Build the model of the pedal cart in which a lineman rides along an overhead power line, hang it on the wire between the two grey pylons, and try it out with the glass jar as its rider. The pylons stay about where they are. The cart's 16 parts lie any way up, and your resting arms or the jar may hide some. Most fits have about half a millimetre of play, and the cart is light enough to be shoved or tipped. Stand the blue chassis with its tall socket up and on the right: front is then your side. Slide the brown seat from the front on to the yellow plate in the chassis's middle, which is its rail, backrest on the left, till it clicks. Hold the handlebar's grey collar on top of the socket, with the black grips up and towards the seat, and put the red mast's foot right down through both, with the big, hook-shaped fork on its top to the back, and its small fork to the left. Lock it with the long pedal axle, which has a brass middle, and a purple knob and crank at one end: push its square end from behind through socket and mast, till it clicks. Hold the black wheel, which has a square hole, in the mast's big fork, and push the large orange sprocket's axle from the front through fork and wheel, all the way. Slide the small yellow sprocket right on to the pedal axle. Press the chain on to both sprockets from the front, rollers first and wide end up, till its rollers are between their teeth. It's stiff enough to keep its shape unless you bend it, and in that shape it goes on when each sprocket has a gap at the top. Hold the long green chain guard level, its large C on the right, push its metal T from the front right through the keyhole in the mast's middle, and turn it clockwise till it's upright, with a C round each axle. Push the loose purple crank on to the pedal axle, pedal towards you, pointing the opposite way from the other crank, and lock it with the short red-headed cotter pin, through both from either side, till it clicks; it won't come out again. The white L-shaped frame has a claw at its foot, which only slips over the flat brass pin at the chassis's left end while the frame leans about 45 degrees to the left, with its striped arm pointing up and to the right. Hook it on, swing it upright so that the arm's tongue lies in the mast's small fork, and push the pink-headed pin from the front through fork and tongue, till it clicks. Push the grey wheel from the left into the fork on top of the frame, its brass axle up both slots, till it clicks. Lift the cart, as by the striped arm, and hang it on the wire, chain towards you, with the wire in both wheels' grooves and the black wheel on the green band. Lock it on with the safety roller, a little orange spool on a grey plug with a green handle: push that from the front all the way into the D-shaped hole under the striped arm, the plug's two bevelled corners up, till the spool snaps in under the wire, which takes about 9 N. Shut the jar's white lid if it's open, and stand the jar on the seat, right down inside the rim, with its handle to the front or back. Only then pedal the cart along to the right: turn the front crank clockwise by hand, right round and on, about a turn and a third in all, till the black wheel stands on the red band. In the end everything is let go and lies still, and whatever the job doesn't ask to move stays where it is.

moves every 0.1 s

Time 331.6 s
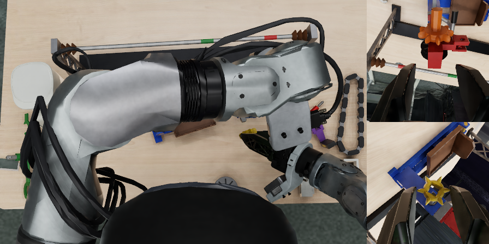C579 R529688282428552547434427479032e575630231 L524642295493597525404501472042e483588272

hold
hold
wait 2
R499499503500501503490 L499507503
R498499506499501505490 L499514505500499501500
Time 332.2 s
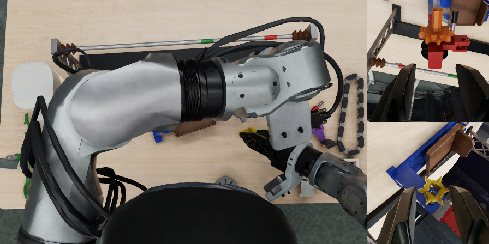C579 R528688283427550547436426479032e575630232 L525643295493597525404501471042e483589272

R499499506499501505490 L498514505
R500501503 L497513505
R500501502 L497512506
R499501502 L497513505
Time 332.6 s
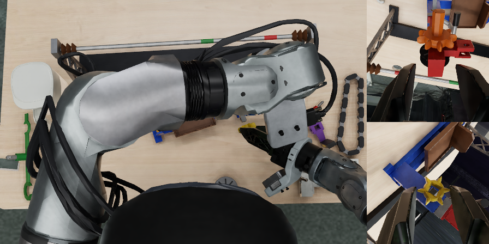C579 R528687285426548548438424480032e574631233 L524647296492597524404500470042e484591272

L498511504
R499500501 L498510504
Re501497505 L498510503e503501499
R499500501e501497506 L497509503e502500499
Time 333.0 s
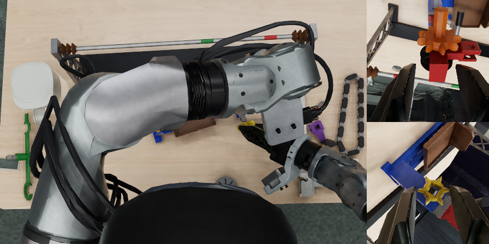C579 R528687286426547548438424480032e574631234 L524650298492596525404500471042e485593273

L497508502
R501503498 L498507502
R502502499 L498505501
R502501499 L498504500
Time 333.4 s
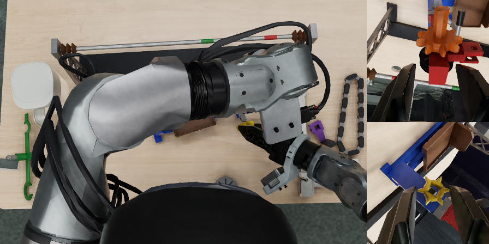C579 R527687286426547548439424480032e574630235 L524651298492596525404500471042e485593272

R502501499 L498503499499499500460
R502501499 L498503499499499500460
L498503499499499500472
L498503500499500501480
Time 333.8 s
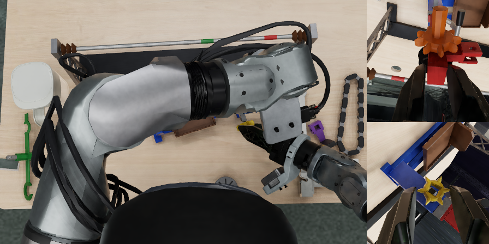C579 R528687286426547548438424480032e574630235 L524651298492596525405500470020e485593272

L498503500499500501480
L498503500499500501480
L499503499
L499503499
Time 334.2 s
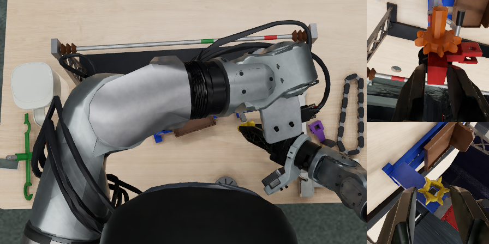C579 R528687285426548547438424480032e574630235 L524651298492597525405500470020e485593272

L498503499
L498503499
L498503499
L498503499
L498503499
L499503499
R500500501501500499490 L499503499
R500501502 L499503499
R499501502 L499503499
R499501502 L499503499
R498500501 L499503499
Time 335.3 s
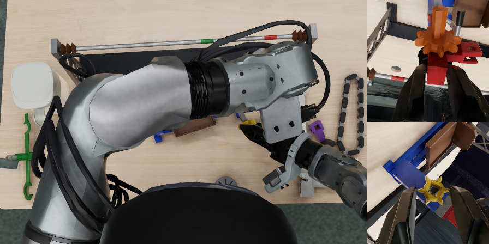C579 R528687286427548548438425480032e574630235 L524651298492596525405500470020e485593272

R497500501 L499503499
R497501501 L499503499
R497501501 L499503499
R497501502 L499503499
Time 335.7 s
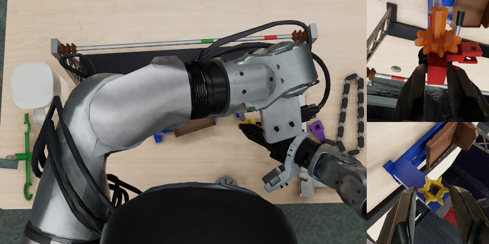C579 R528688287427548548437425480032e574630235 L524651298492596525405500470020e485593272

R497500502 L499503499
R497499503 L499503499
R497499503 L499503499
R497499504 L499503499
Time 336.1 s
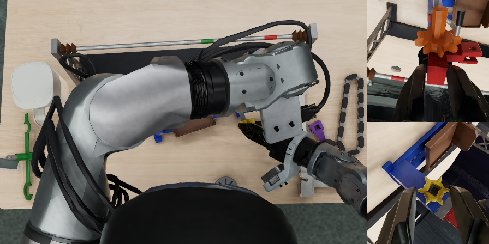C579 R528688287426548547438424480032e574630236 L524651298492596525405500470020e485593272

R498499505 L499503499
R498500504 L499503499
R499500504 L499503499
R499500503 L499503499
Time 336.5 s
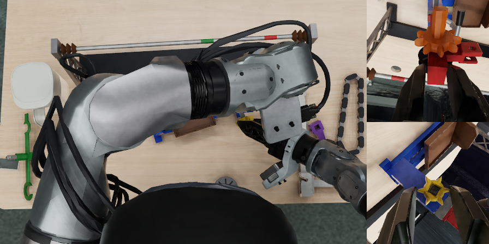C579 R527687288426548547438425479032e573631236 L524651298492596525405500470020e485593272

R499500502 L499503499
L499503499
L499503499
L499503499
L499503499
L499503499
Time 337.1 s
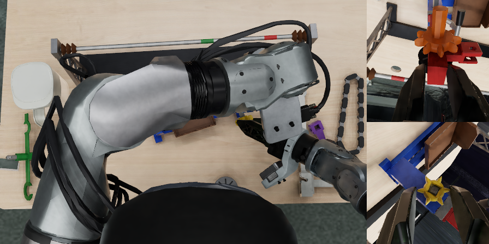C579 R527688288426548547438425480032e573631237 L524651298492596525405500470020e485593272

L499503499
L499503499
R499500502500501499490 L499503499
R498500504 L499503499
R497500506 L499503499
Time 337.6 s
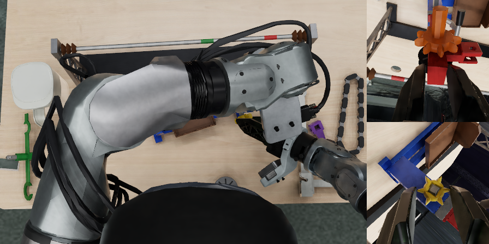C579 R527688289427549548437425480032e573631237 L524651298492596525405500470020e485593272

R498500507 L499503499
R498500506 L499503499
R498500505 L499503499
R498500506 L499503499
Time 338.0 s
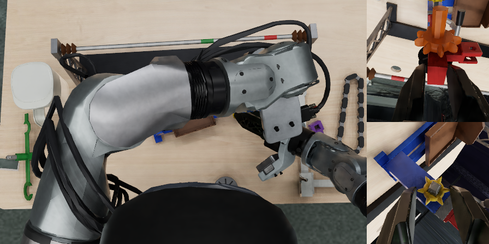C579 R526687292427549548436426480032e572631239 L524651298492596525405500470020e485593272

R498500506 L499503499
R498500506 L499503499
R498500505 L499503499
R498500505 L499503499
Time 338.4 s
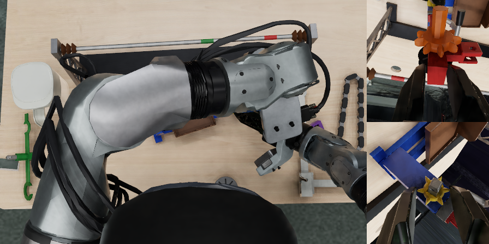C579 R525688294428549548436426480032e571632240 L524651298492596525405500470020e485593272

R499500504 L499503499
R499500503 L499503499
R499500503 L499503499
L499503499
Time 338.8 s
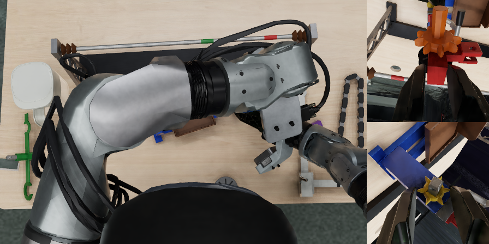C579 R525688295427549548437425480032e570632241 L524651299492596525405500470020e485593272

R500500501 L499503499
R500500500 L499502499
L499503499
L499503499
L499502499
R501501499498500504490 L499503499
R501502497496500509490 L499503499
R501502497495500512490 L499502499
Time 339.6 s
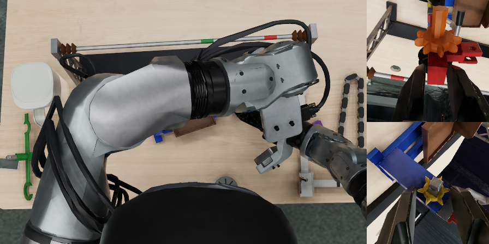C579 R525688295424545547442421481032e569632242 L524651299492596525405500470020e485593272

R501502498495500513490 L499502499
R502502498495499510490 L499503499
R502502498496499508490 L499503499
R502502497497500505490 L499502499
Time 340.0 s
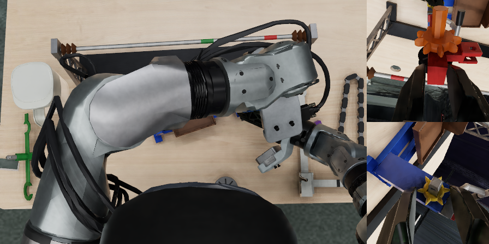C579 R525687295419537545452414484032e566634245 L524651299492596525405500470020e485593272

R502502497498500503490 L499502499
R501502498 L499502499
R501502498 L499503499
R501502498 L499503499
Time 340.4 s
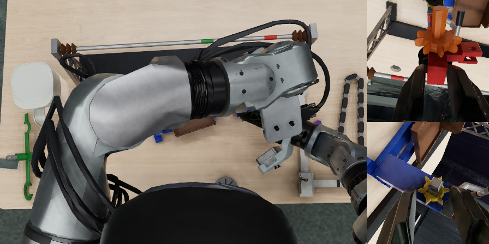C579 R525687295418535545454412485032e565634245 L524651299492596525405500470020e485593272

R501502498 L499503499
R501502498 L499502499
R501502498 L499502499
R501502498 L499502499
R501502498 L499503499
R501502498 L499503499
R501502498 L499502499
R501502498 L499502499
R501502498 L499503499
R501502498 L499503499
R501502498 L499502499
R501502498 L499502499
R501501499 L499502499
R501501499 L499503499
L499503499
L499502499
L499502499
L499503499
R500500501 L499503499
R499499502 L499502499
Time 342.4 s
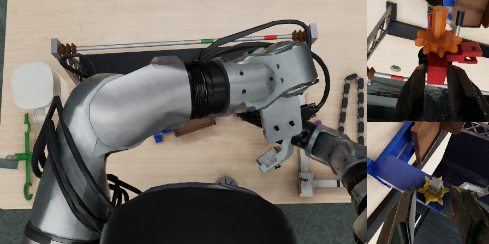C579 R525687294418535545454412485032e565634245 L524651299492596525405500470020e485593272

R499499502 L499502499
R499499502 L499503499
R499499502501500501514 L499503499
R499499501501500501507 L499502499
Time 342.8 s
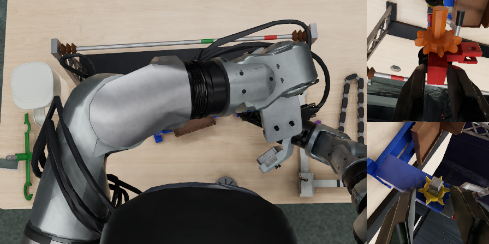C579 R525688295418536544454412486037e565634245 L524651299492596525405500470020e485593272

R498499501 L499502499
R497497501 L499503499
R497498501 L499503499
R497498501 L499502499
R497498501 L499502499
R497498501 L499503499
R497498501 L499503499
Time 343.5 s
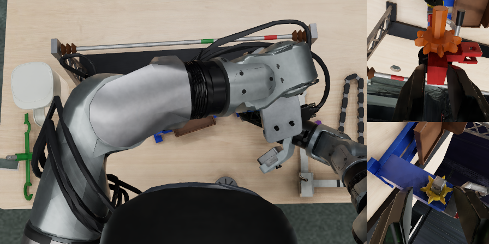C579 R526688295418536545454412486039e565634245 L524651299492596525405500470020e485593272

R502496498 L499502499
R507495494 L499502499
R511492491 L499502499
R513490491 L499503499
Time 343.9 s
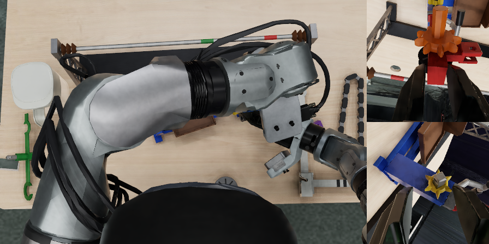C579 R528687292418537544453413486039e568633244 L524651299492596525405500470020e485593272

R511489494 L499503499
R506489496502500503500 L499502499
R506482497501500506489 L499502499
R510474498500501509489 L499503499
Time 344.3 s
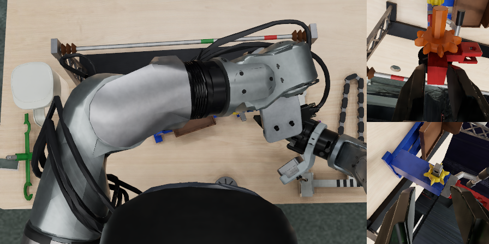C579 R534684289418537544454412487031e573630241 L524651299492596525405500470020e485593272

R515461498497501514494 L499503499
R519452497496501517500 L499502499
R520451498495500520500 L499502499
R517454499494500522500 L499502499
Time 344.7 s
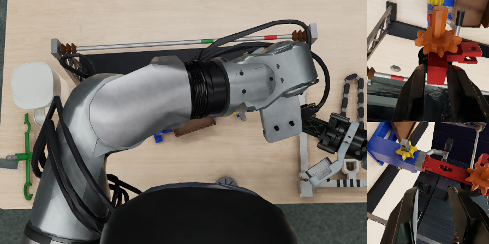C579 R542670288413525542470405493028e578623239 L524651299492596525405500470020e485593272

R512464502494501522500 L499503499
R511470502494502521500 L499503499
R502478501494502521500 L499502499
R495482501494502521500 L499502499
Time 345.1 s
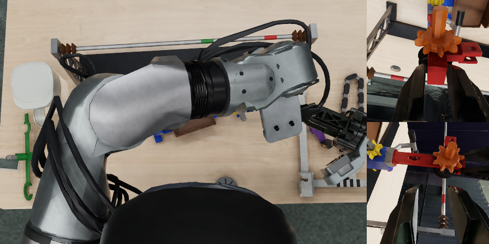C579 R544661288410507542493400501028e578622242 L524651299492596525405500470020e485593272

R486487500496502520500 L499503498
R482490499497503518500 L499503499
R482492499498503515500 L499502499
R484492500499502512500 L499502499
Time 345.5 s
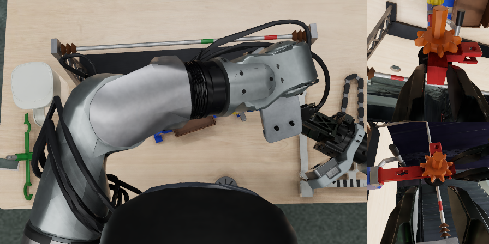C579 R540659287411494544510401507028e576625242 L524651299492596525405500470020e485593272

R486493501500501509500 L499503498
R489494500501501507500 L499503499
R490495500501501506500 L499502499
R492495501501501506500 L499502499
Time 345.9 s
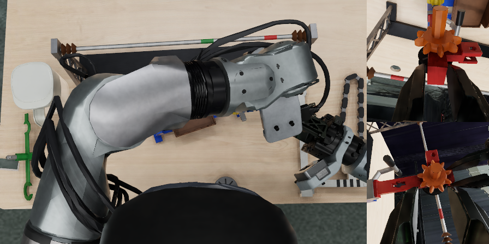C579 R535658287411489545517402508028e575627241 L524651299492596525405500470020e485593272

R492495501501502505500 L499503499
R492495500501502505500 L499503499
R492494501501501505500 L499502499
R495494502502501504500 L499502499
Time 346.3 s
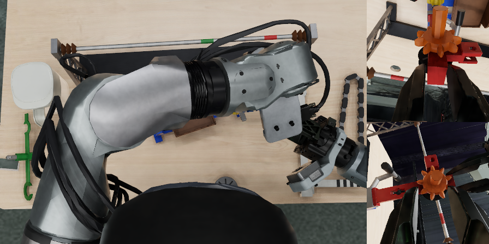C579 R533658286412486545520402509028e575628240 L524651299492596525405500470020e485593272

R498496502502501503500 L499502499
R499495502502501503500 L499502499
R499496502502501503500 L499503499
R499496502 L499502499
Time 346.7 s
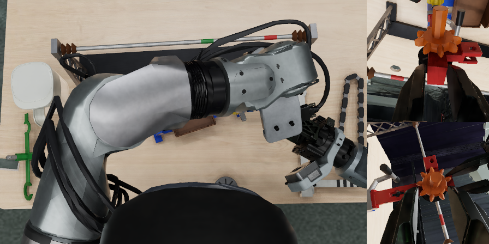C579 R532658286412485545521403509028e574628240 L524651299492596525405500470020e485593272

R500496502 L499502499
R500496502 L499502499
R500496502 L499502499
R500496502 L499503499
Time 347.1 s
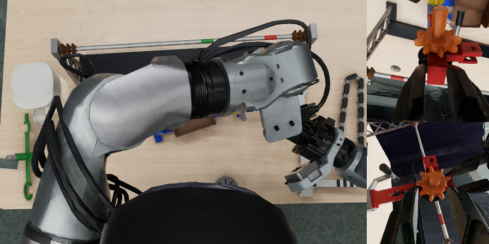C579 R532658286412485546522403509028e574628240 L524651299492596525405500470020e485593272

R499497502 L499503499
R499497502 L499502499
R499496502 L499502499
R499496501 L499503499
R499496501 L499503499
R499496501 L499502499
R499496502 L499502499
R499496502 L499502499
R499497501 L499502499
R499496501 L499503499
R499496502 L499503499
R499496502 L499502499
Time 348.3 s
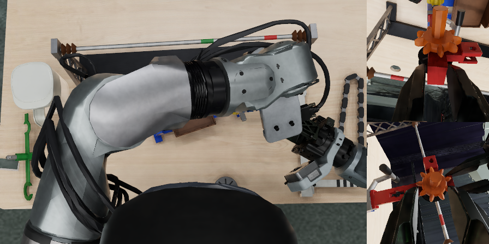C579 R532658286412485545522403509028e574628240 L524651299492596525405500470020e485593272

R500497502 L499503499
R500497502 L499503499
R500496502 L499502499
R499496501 L499502499
R499496501 L499502499
R499496501 L499502499
R499497501 L499502499
R499496501 L499503499
R499496501 L499503499
R499496501 L499502499
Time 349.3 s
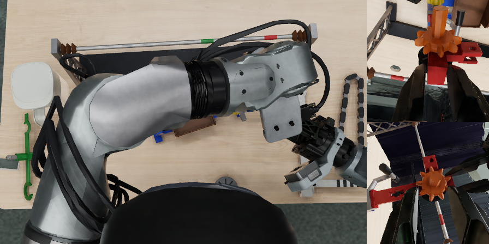C579 R532658286412484546522403509028e574628240 L524651299492596525405500469020e485593272

R500497501 L499502499
R500497501 L499503498
R500497501 L499502499
R500497501 L499503498
R499497501 L499502499
R499497501 L499502499
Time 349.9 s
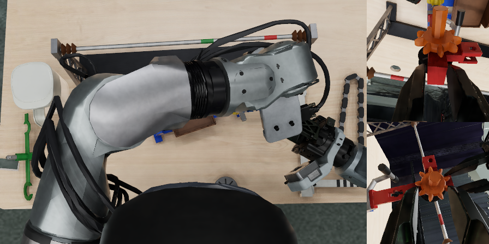C579 R532657286412484546522403508028e574628240 L524651299492596525405500469020e485593272

R499498501 L499502499
R499497501 L499503499
R500498501 L499503499
R500497501 L499502499
R500497501 L499502499
R500498501 L499503499
R500497501 L499502499
R500497501 L499502499
R500498501 L499502499
R500498501 L499502499
R500498501 L499502499
R500498501 L499502499
R499498501 L499503499
R500498501 L499503499
R500498501 L499502499
L499502499
L499502499
L499503498
L499503499
R494498503 L499502499
R490497506 L499502499
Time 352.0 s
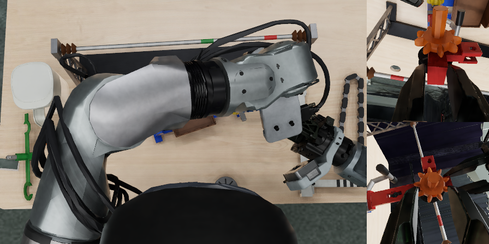C579 R532657287412483545522403508028e574628240 L524651299492596525405500469020e485593272

R488496507 L499503498
R490495507 L499502499
R491495506 L499502499
R492496506 L499502499
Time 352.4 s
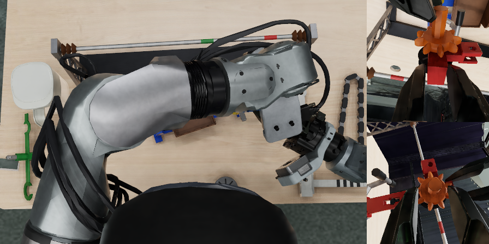C579 R528656288412484546522403508028e574629241 L524651299492596525405500469020e485593272

R491496506 L499503499
R494497505 L499502499
R495497504 L499502499
R495497504 L499502499
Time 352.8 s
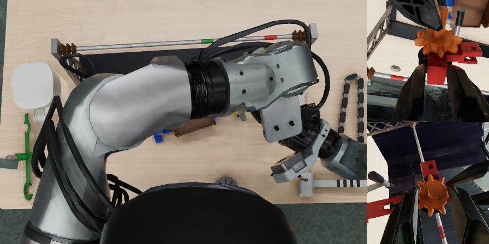C579 R526656289413484546522403508028e573629241 L524651299492596525405500469020e485593272

R496497503 L499502499
R497496503 L499502499
R498497502500500502472 L499503499
R499497502500500501472 L499503498
